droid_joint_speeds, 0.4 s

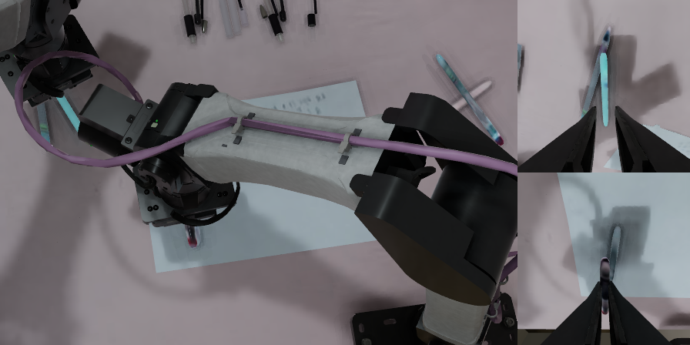R joints 55 112 71 -52 -1 50, 185 -35 41, -4 -3 -100, 9 -100 3, 7. L joints -31 123 89 -54 -2 -55, 352 104 46, 5 1 -100, 41 -91 1, 24. Camera -1 2 851, 26 -15 -95, -14 -98 12

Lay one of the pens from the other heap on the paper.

[0.02, 0.07, -0.05, 0.12, 0.00, 0.08, 1.00, 0.00, 0.02, -0.01, 0.03, 0.00, 0.00, 0.75]
